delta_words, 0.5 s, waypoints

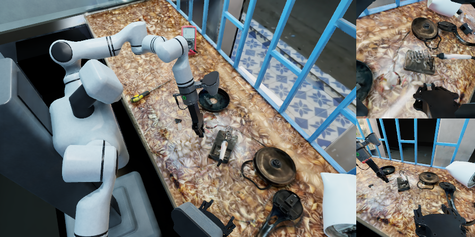R 112 616 149, 53 60 60, 76 -2 -65, 62. L 88 684 450, 29 90 -32, -26 -25 -93, 18. Camera 754, 0 80 60, 100 0 0

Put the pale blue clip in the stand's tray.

L right 45 down 10 near 33 tipnear 7 cw 1 tipright 6 close 5
